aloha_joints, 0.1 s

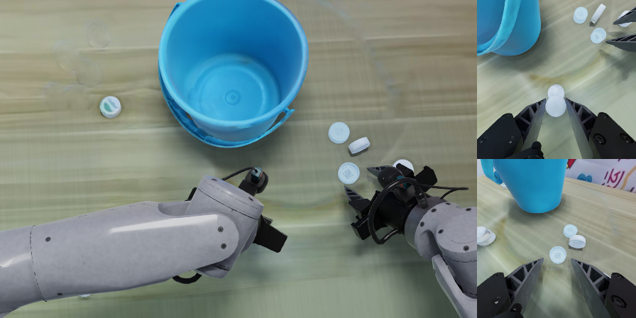R joints -123 -55 90 -115 16 32 18, 331 -198 36, 60 36 -72, 51 -86 0, 44. L joints 39 -58 -1 -115 -119 38 73, 287 -14 61, 21 -15 -97, -57 -82 0, 32. Camera 100 15 1097, 26 -3 -97, -12 -99 0
[0.680, -1.018, -0.010, -2.008, -2.084, 0.660, 1.273, 0.41, -2.140, -0.960, 1.563, -2.008, 0.287, 0.558, 0.316, 0.56]

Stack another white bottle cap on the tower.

[0.658, -1.044, 0.011, -1.966, -2.078, 0.653, 1.241, 0.32, -2.099, -0.975, 1.529, -1.972, 0.274, 0.552, 0.308, 0.57]
